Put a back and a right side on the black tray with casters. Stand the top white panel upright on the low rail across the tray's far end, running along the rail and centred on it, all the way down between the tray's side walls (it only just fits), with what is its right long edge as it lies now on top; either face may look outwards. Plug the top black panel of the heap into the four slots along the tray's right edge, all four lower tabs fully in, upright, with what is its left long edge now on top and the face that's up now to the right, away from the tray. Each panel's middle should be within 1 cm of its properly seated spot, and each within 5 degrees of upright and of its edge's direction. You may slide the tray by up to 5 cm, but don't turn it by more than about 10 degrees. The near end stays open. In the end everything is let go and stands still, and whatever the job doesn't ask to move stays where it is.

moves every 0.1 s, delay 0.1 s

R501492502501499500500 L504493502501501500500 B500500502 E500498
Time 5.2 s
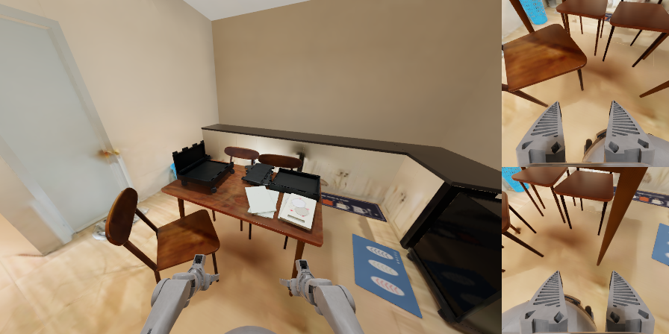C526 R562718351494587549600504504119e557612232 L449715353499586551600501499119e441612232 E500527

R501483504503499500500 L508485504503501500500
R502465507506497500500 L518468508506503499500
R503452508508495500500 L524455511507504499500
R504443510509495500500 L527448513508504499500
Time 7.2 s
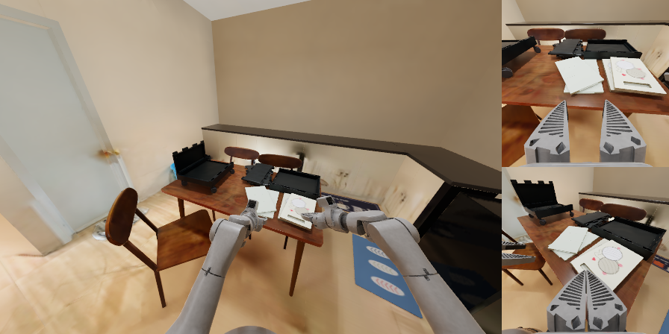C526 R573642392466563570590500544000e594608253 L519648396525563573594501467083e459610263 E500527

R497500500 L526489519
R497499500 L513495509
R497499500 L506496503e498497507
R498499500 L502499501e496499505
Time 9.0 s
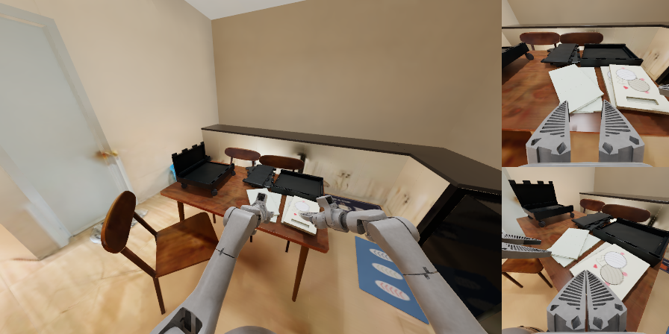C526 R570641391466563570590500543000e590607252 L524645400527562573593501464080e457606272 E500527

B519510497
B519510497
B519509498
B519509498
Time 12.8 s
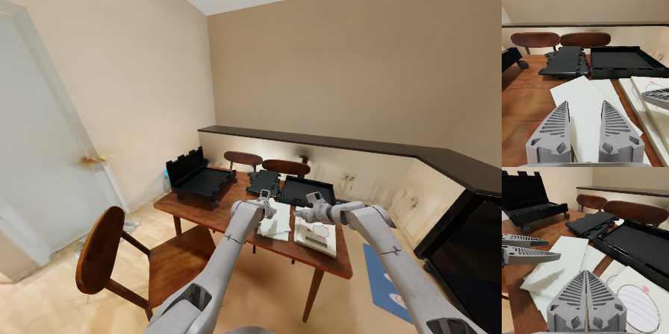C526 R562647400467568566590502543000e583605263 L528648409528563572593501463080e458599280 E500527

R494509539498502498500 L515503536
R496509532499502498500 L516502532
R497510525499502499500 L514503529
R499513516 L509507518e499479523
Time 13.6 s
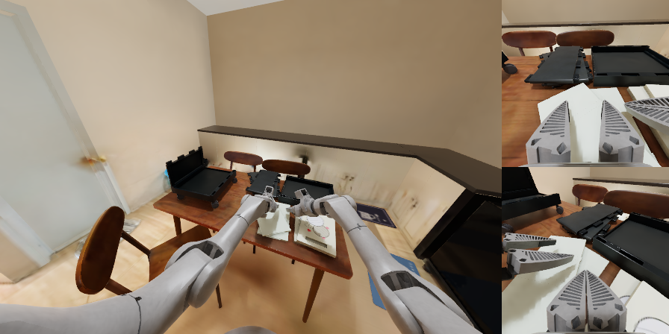C526 R557658415469570564591502542000e576601277 L534656424528563573593502463080e460586297 E500527

R502514504 L503513501
R502511503 L504509500
R503510502 L503506499e497494506
R503508501 L503505499e496494506
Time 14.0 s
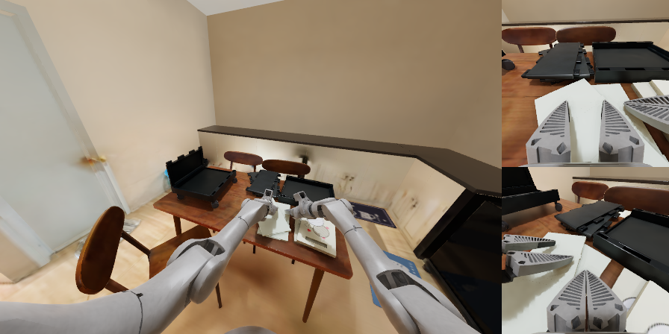C526 R557663416469570564591502541000e575601278 L537661423529563572593500462080e460585298 E500527

R503508501 L494506504
R503507500 L497505502
R503507499 L499505499
R503506499 L500505497
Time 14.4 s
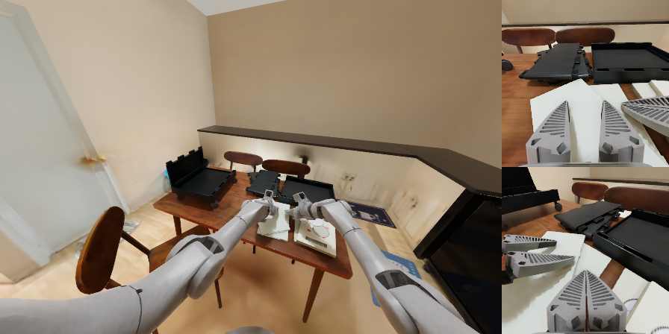C526 R557663417469569565591502542000e574601278 L535661425528562573593501463080e460583299 E500527

R503506498 L500505497
R504506498 L500505497
R504506498 L500505497
R503506498 L500504498
R503506498 L500504498
R503505499 L500504498
R503505499 L500504498
R503506498 L500504498
R503506498 L500504498
R503505499 L500504498
R503505498 L500504498
R503505498 L500504498
R503505499 L500504498
R503505499 L500505498
R503505498 L500506498
R503506498 L498506492499502500500
R503505499 L495506486499505500500
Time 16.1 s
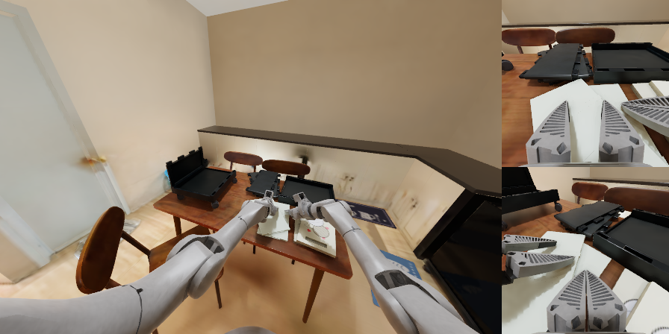C526 R557664417469569565591502541000e574601278 L535661425529562573593501462080e458584298 E500527

R503505499 L492506481499506500500
R503505498 L490507479499506501500
R503505498 L490507478499507501500e473515489
R503505499 L490506477499507501500e472512490
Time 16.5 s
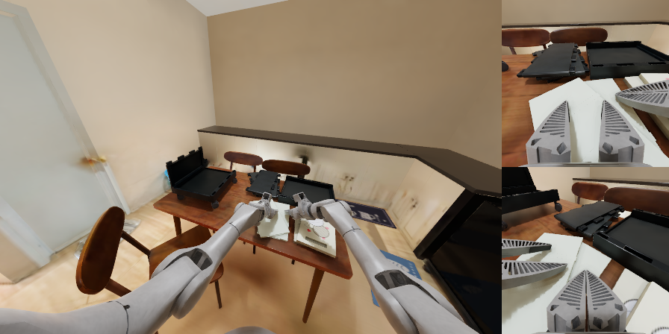C526 R557664417469569565591502541000e574601278 L534661418536561570589501454080e450591294 E500527

R503505499 L487506479499507501500
R503505498 L488506478499507501500
R503505498 L489506478499506500500
R503505499 L490506477498507500500
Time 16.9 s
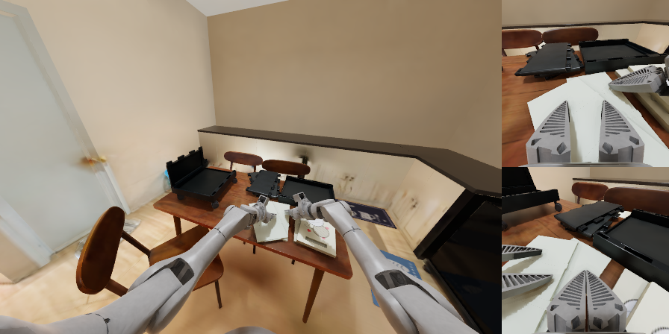C526 R557664417469569565591502541000e574601278 L530661410542561567584501446080e440594290 E500527

R503505499 L491506477498507501500
R503505498 L490506477499507501500
R503505498 L491506477499507500500
R503505498 L490506477499507501500
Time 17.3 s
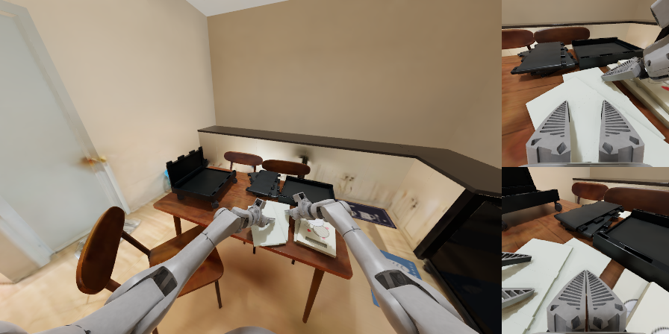C526 R557664417469569565591502541000e574601278 L527661402549561562578501438080e432595286 E500527

R503505498 L491506477499507501500
R503505499 L491506477499507501500
R503505499 L491506477499507501500
R500500500500500500500 L500500500500500500500 B500500500
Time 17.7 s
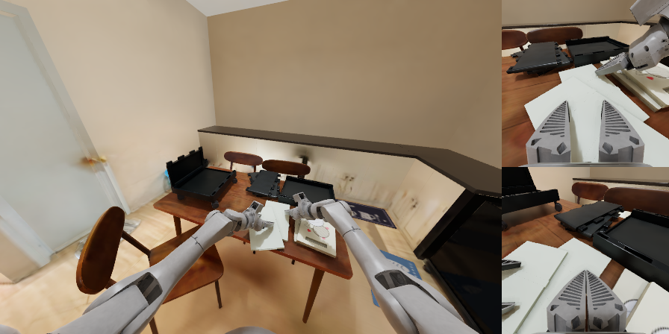C526 R557664417469569565591501541000e574601278 L525661395554562557572501431080e426595284 E500527

L500500500500500500500
L504501501
L501501501
L501501502
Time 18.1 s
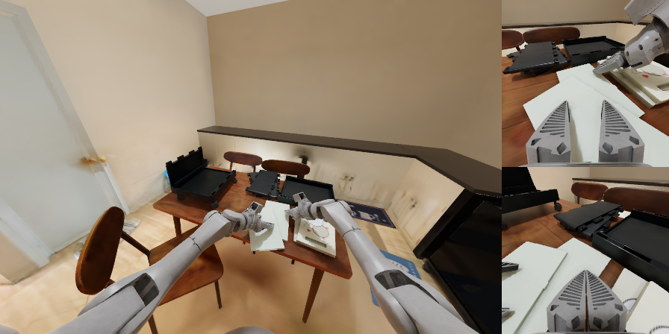C526 R557663417469570565591501541000e574601278 L525661396554562557572501431080e425595283 E500527

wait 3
L501502500
L501503500
L500505499
L499507498
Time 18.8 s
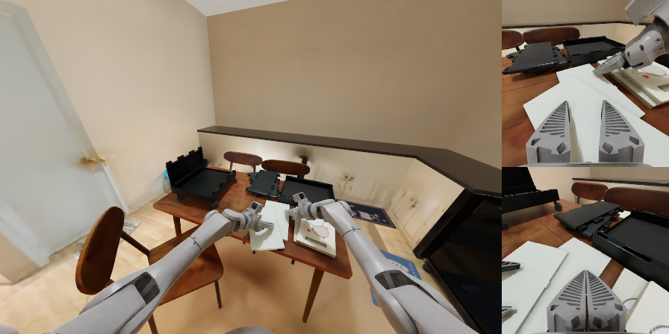C526 R557663417469570565591501542000e574601278 L526661396554561558572501431080e425595283 E500527

L498506494
L496506489
L494506486
L492506486
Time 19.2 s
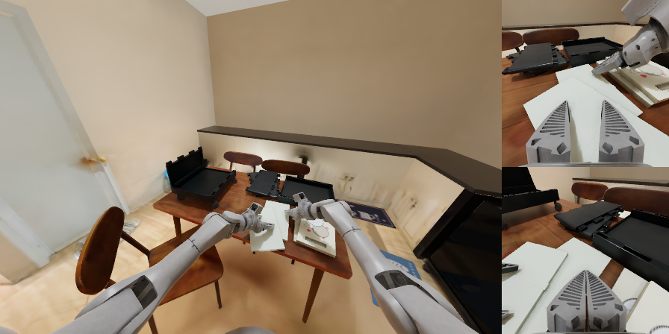C526 R557663417469570565591501542000e574601278 L525661394555560558572501431080e424596281 E500527

L492506486
L492506486
L493506486
L493506486
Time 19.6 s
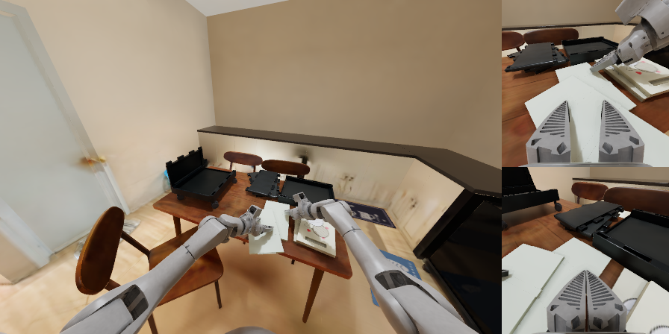C526 R557663417469570565591501542000e574601278 L523661389555560558572501431080e421597278 E500527

L494506489
L495506492
L496506495
L497506496
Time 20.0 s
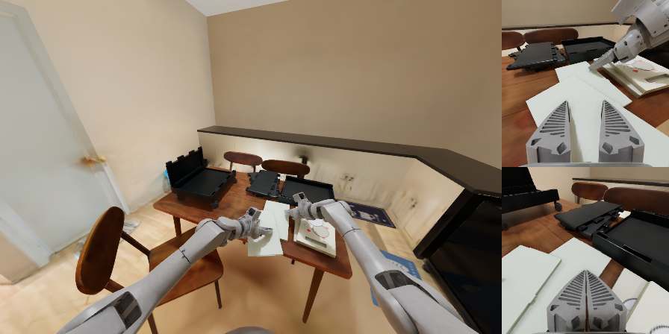C526 R557663417469570565591501542000e574601278 L522661387555560558572501431080e420598276 E500527

L497506497
L497506497
L497506497
L497506497
L497506497
L497506497
L497506497
L497506498
L497506498
L497506497
L497506497
R500497501 L497502497
R500494501 L497499498
R500484501 L497489499
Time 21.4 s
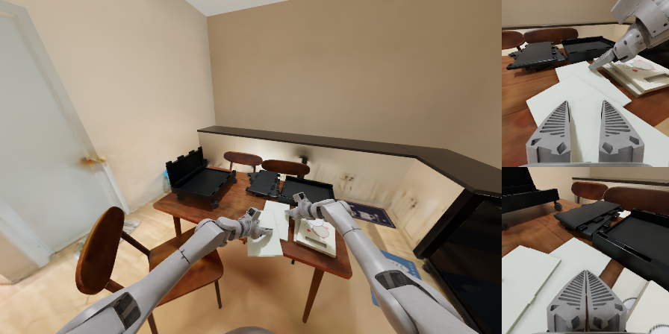C526 R557663417470570565591502541000e574601278 L522661386554561557572501431080e419598276 E500527

R500475502 L498480499
R493473493501500501514 L484469508
R486474485502500503507 L470463515502501499500
R476483469503500505511 L459462519503502499500
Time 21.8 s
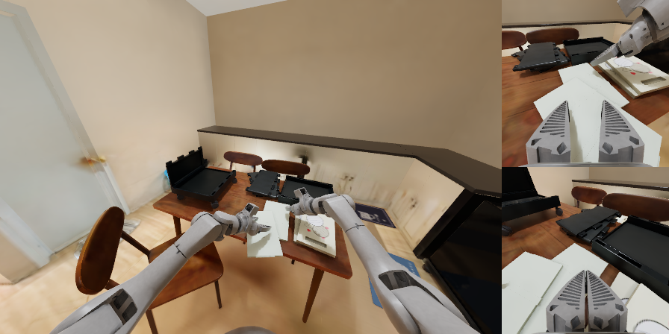C526 R556653414469569566591502541007e575603274 L515652388554562557572500431080e415595276 E500527

R470489459503500506506 L456462519503502499500
R466492453503500506513 L454461520503502499500
R467492453503500506510 L454462519502502499500
R466491453502500506514 L456462519502502499500
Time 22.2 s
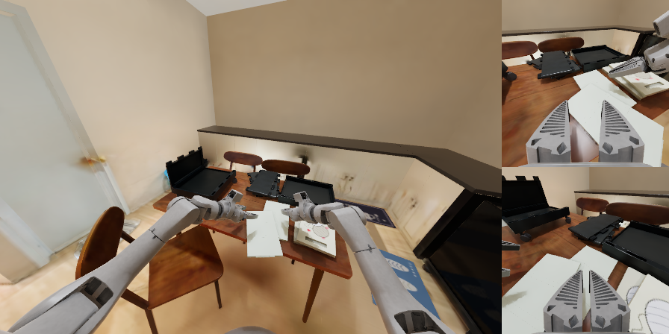C526 R545646398466562570592505540020e571609258 L497638394557560556570500429080e404587276 E500527

R467491454502500506510 L459464519503502499500
R467489454503500507515 L470473515503501499500
R468490454503501507511 L480481511
R469489456503501506513 L492489506
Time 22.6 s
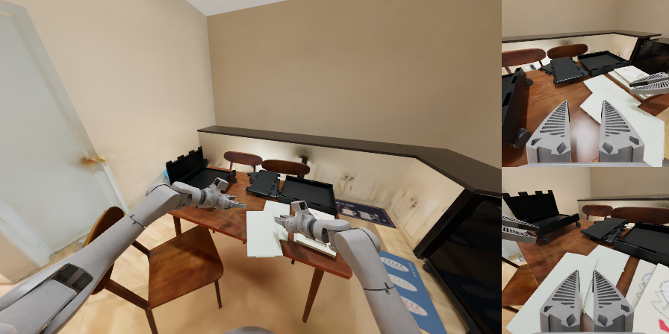C526 R534641380462556573591511539037e565612239 L485628399559558556569501427080e397580277 E500527

R470489458503500506509 L498493504
R476493468502500505508 L501495502
R483496479501500503505 L501495502
R490497490 L501495502
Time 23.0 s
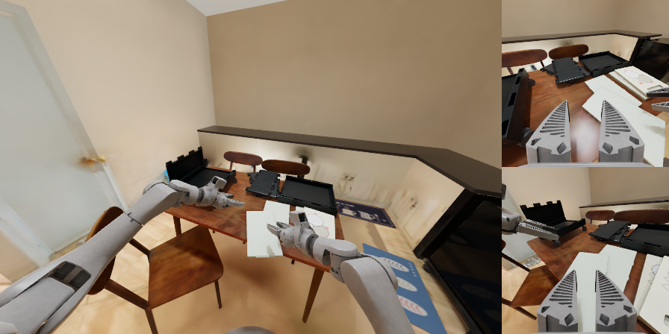C526 R526638368460552575591515539048e560612224 L484628400559558557569501428080e396579277 E500527

R495498497 L501495502
R497499500 L501497501
R497498501
R497498501
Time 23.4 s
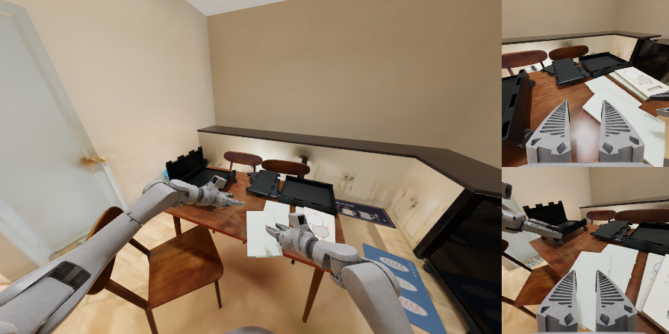C526 R525638367459552575591515539049e559611222 L484627400559557557569501427080e396579277 E500527

R497499501
R498499501
hold
hold
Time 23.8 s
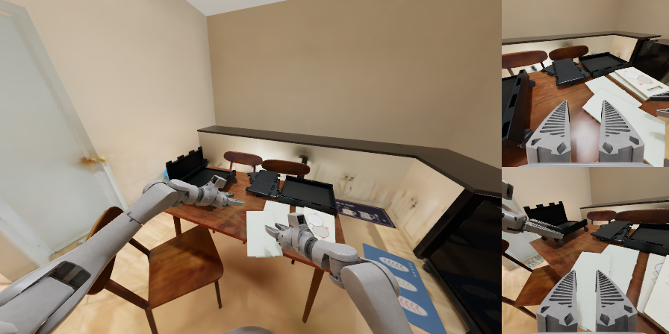C526 R525638367459551575591515539049e559611221 L484626400559557557569501427080e396579277 E500527

R496500500500499501500e500500499
R486500496500498504500e501499496
R471500491500495508500e502498492
R458501483499493512500e503497487
R451499478499493516500e503496484
R448495474499493519500e504495480
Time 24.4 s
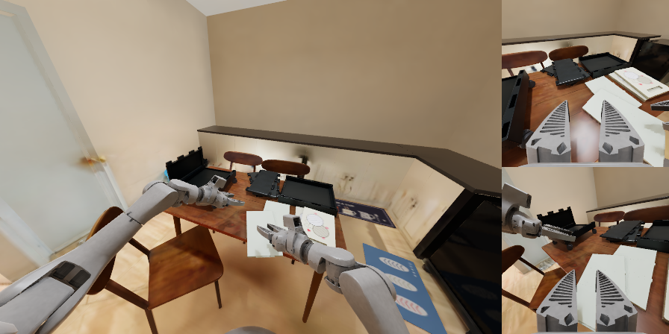C526 R509635362446543572584529546049e560610217 L484626400559557557569501427080e396579277 E500527

R449492471497494522500e505494479
R454488470496496525500e505493478
R464486472495499527500e505491475
R477486476493503528500e505490474
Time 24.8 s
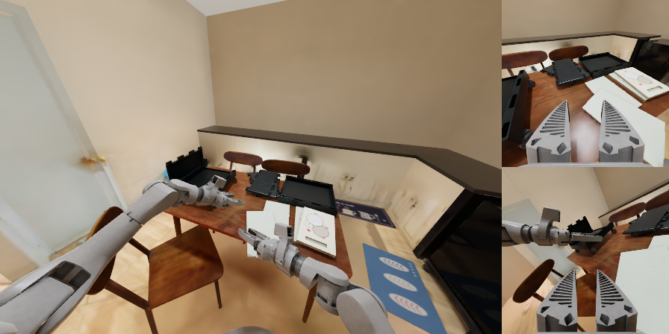C526 R490628351430522568566557549049e562607209 L484626400559557557569501427080e396579277 E500527

R491489481491506529500e506489474
R506496486489509528500e506488475
R519506491487513526500e506487475
R530517493486515524500e506486475
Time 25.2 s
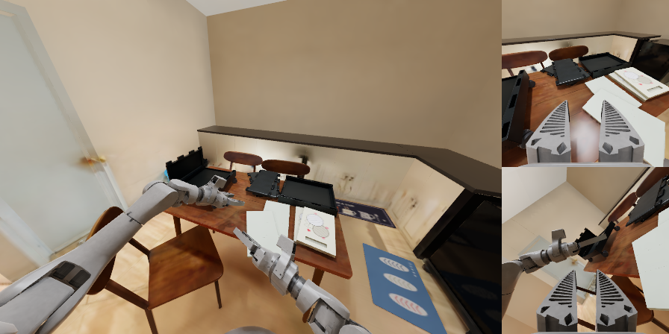C526 R491623346434503575541585533049e564603199 L484626400559557557569501427080e396579277 E500527

R540530494484517522500e506486477
R545540493483518519500e506486479
R547548490483518515500e505486481
R546552486484516512500e505487484
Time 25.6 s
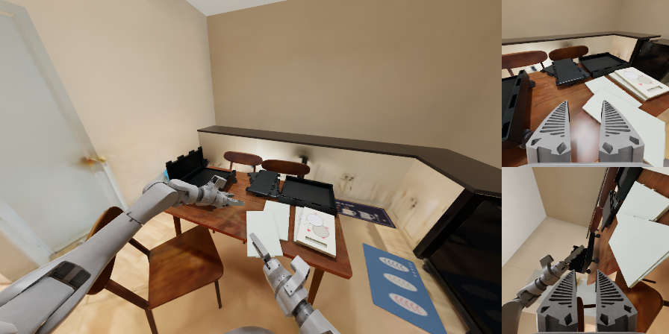C526 R508635344454505588519598505049e565598191 L484626400559557557569501427080e396579277 E500527

R542551483485515509500e504489486
R536545483487512507500e504490489
R527536485490509505500e503493492
R517524489494506502500e502495495
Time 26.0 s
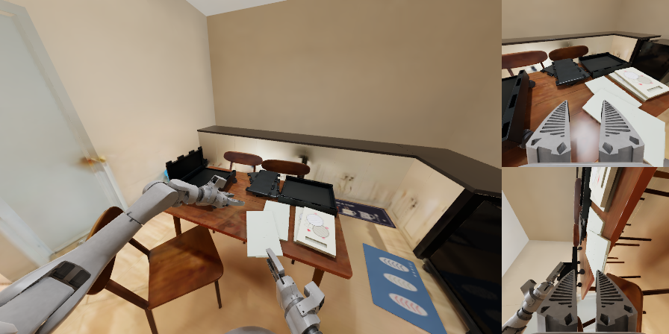C526 R523652339469516594508599486049e567594186 L484626400559557557569501427080e396579277 E500527

R507511494497502501500e501498498
R502505498
R501503499
R503502500
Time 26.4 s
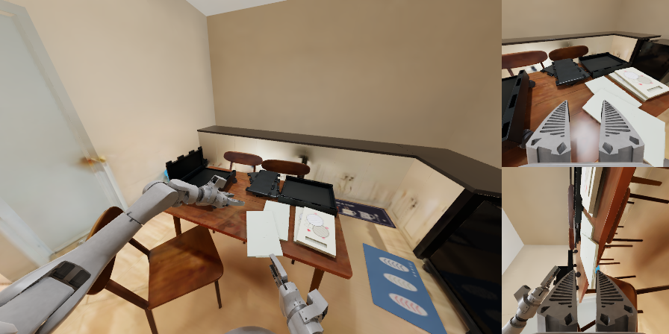C526 R524655337470518594507598483049e567593185 L484626400559557557569501427080e396579277 E500527

R503502500
R503502500
R501502500
hold
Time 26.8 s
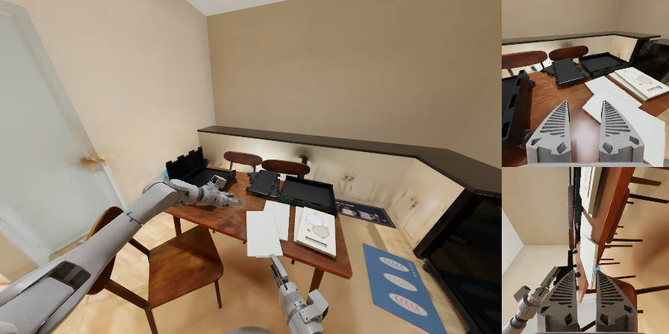C526 R524655337470518594507598483049e567594186 L484626400559557557569501427080e396579277 E500527

hold
R500505502502500501500
R498509504504500501500
R495515512508501502500
R491520517511500504500
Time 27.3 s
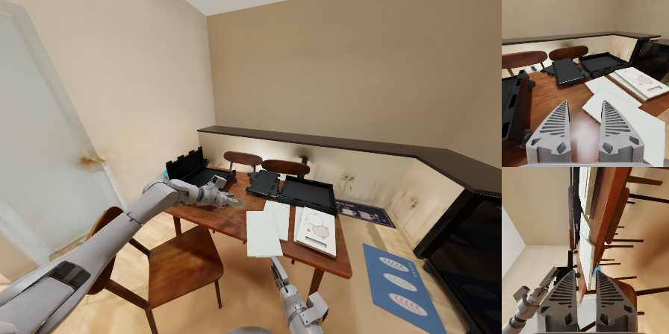C526 R524659338470513595505599488049e565597190 L484626400559557557569501427080e396579277 E500527

R490517521509500503500
R490510525507500502500
R489502527505500502495
R489498528503500501495
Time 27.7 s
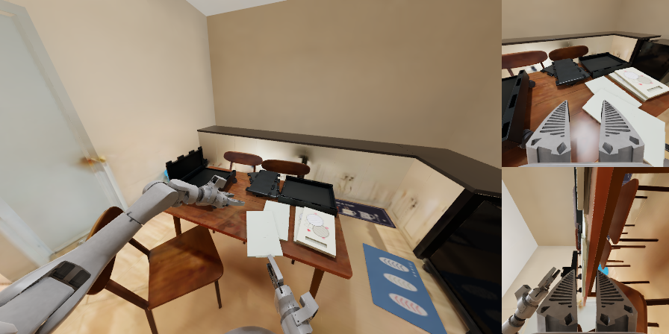C526 R522666346470503595502600498047e560604201 L484626400559557557569501427080e396579277 E500527

R489495526503500501494
R489496525
R491496519
R492496514
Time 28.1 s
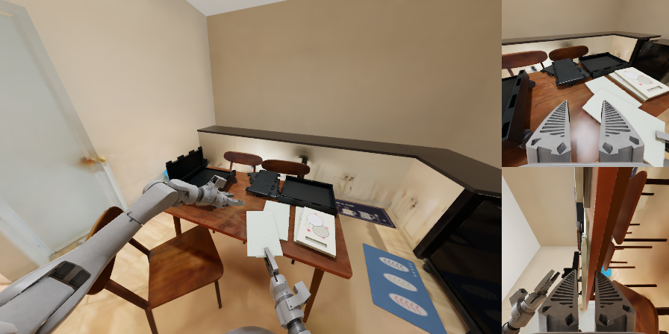C526 R519665355471500596501600500042e557607207 L484626400559557557569501427080e396579277 E500527

R493498507501499500460
R494498503501499500460
R495498501501499500479
R495498501501499501489
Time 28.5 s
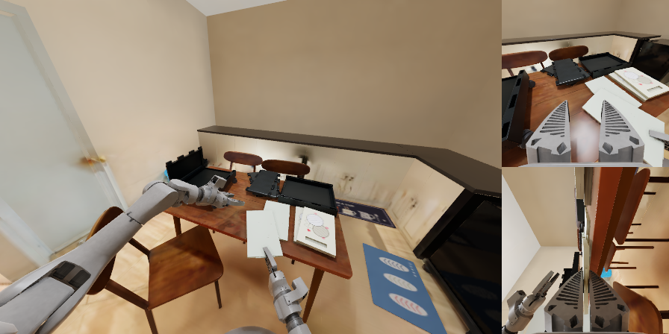C526 R519665356471500596502600500012e557608210 L484626400559557557569501427080e396579277 E500527

R495498501501499501489
R497498501501499500489
R499498501
R499499500
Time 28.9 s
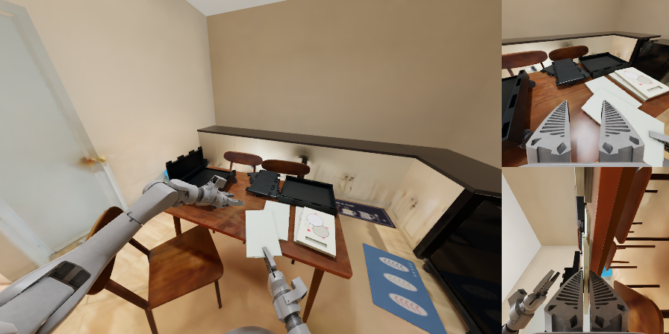C526 R518664356470499595501600501012e557608210 L484626400559557557569501427080e396579277 E500527

hold
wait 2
R500494500499500499490
R500488500
R503475500498500496490
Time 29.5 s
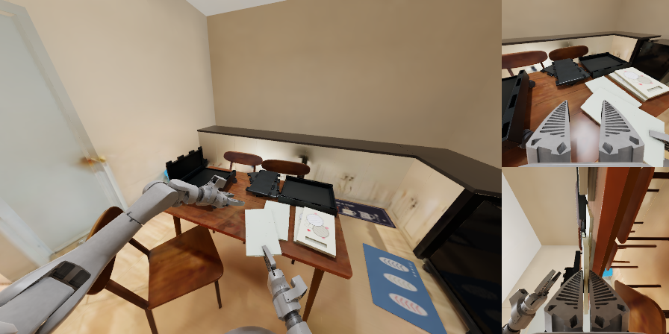C526 R517661357470499595501600501012e558607208 L484626400559557557569501427080e396579277 E500527

R506467502496500493490
R519462511498498487490
R531464519500495481490
R537466526502493477490
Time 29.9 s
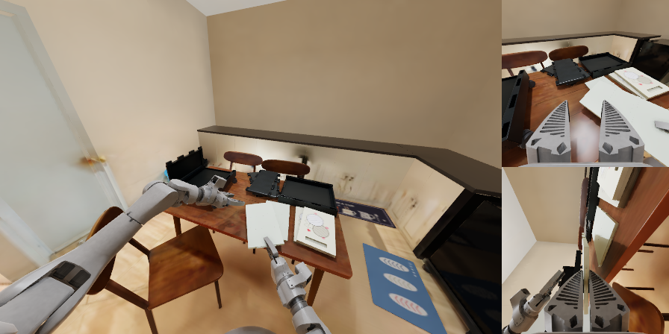C526 R523647362467508594518598498012e567605204 L484626400559557557569501427080e396579277 E500527

R537467528503493476490
R538466531503493476490 L506497504
R537465532503492476490 L512493507
R537466532503492476490 L526485515
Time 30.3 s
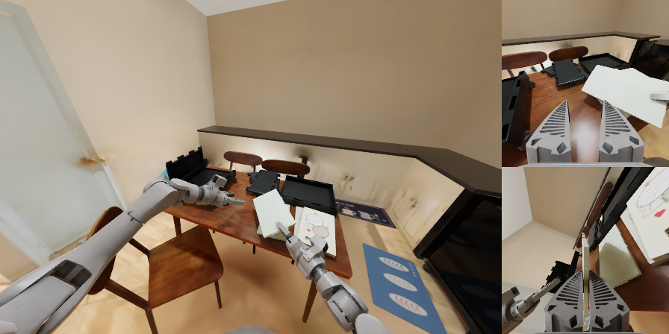C526 R538635373462518591550587504012e586603212 L487625401559557557568502427080e398578280 E500527

R537467533503492477490 L536478521
R539470534505492477490 L544476526501501499500
R541472535507492477490 L547479528502501497500
R544478537508492478490 L548492529505502494500
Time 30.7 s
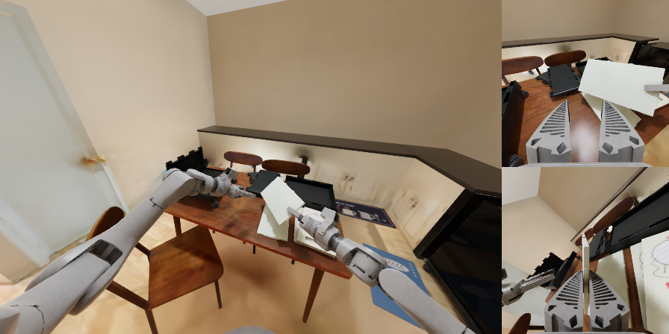C526 R553624386458525587573566516012e603597227 L503618409561556557568501426080e407578290 E500527

R546479538509492478490 L550501529507504492500
R549481540510492478490 L547514526508505491500
R550480541511492479490 L546518525509505490500
R550483541511492480490 L534517517506503492500
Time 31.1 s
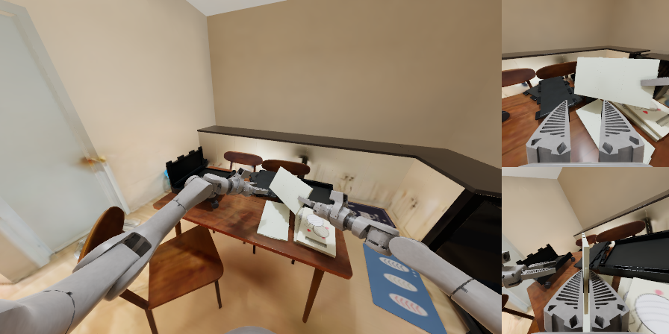C526 R570618400455527585586539534012e613590242 L522622420570541558563501423080e418580296 E500527

R551481542511492480490 L523510511504502495500
R550477542512492480490 L511505505502501498500
R548474542512493481490 L504502501
R536477532509495487490 L501501500
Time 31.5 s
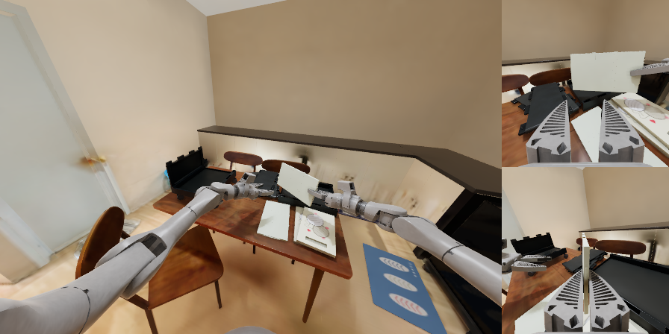C526 R588615414451529582587509549012e615585257 L527624423573535558562501422080e424581298 E500527

R524479524507497492490 L501502500
R511488513504499496490 L501502500
R504492506 L501502501
R500497502 L501502501
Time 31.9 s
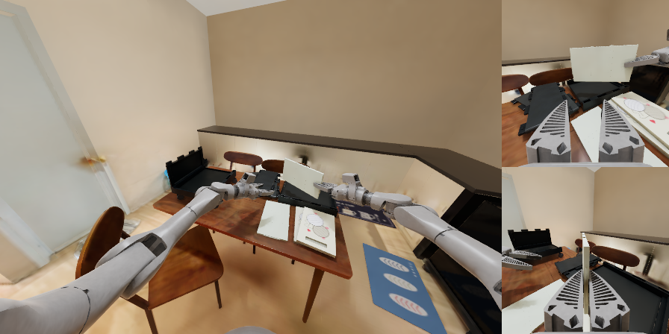C526 R594610419451528582586500551012e614583265 L527624423573535558562501422080e424581298 E500527

R500498501
R501498501
R501498501
R501499501
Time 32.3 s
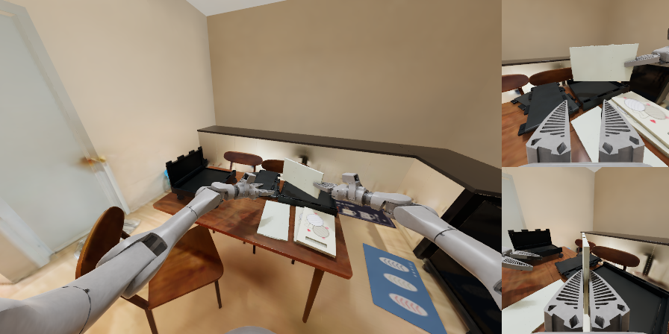C526 R594610419451528582586500552012e614583265 L527624423573536558562501422080e424581298 E500527

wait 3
B503498506
B507495512
B510493517
B513491519
B514490520
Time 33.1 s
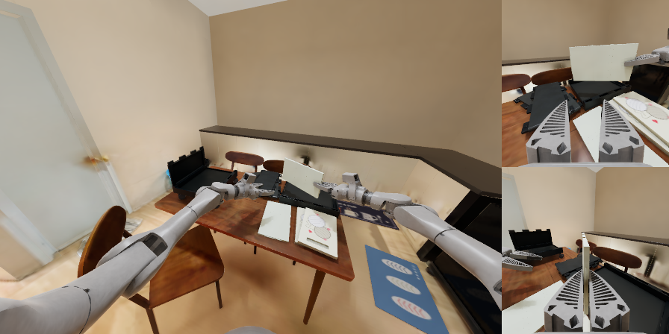C526 R594610425449528581584499554012e618583271 L527624427571536560564501423080e428581300 E500527

B515490520
B515489520
B515489520
B515489520
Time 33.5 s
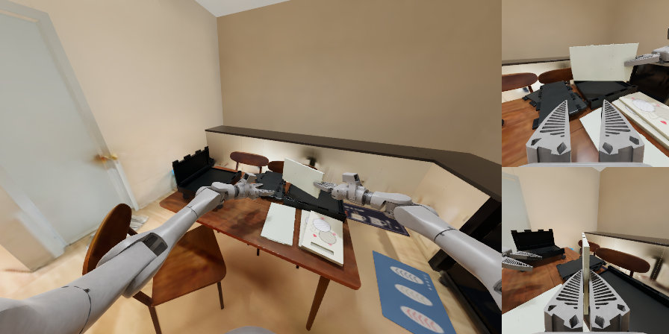C526 R594606430448528581584499554012e619579276 L528620431571536561565501424080e429578303 E500527

B515489519
B515489519
B515490520
B514490520
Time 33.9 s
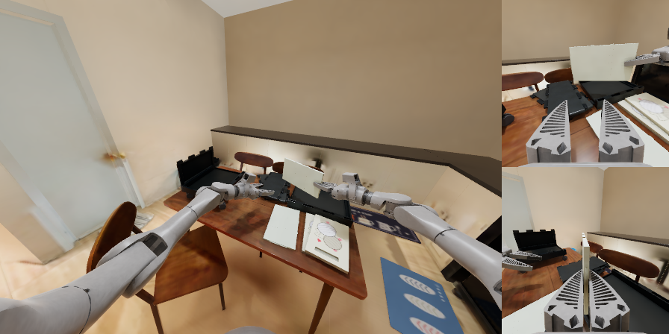C526 R593609424450528582585499552012e614582269 L527623426572536559563501422080e425580301 E500527

B514490520
B514489520
B515489519
B515489519
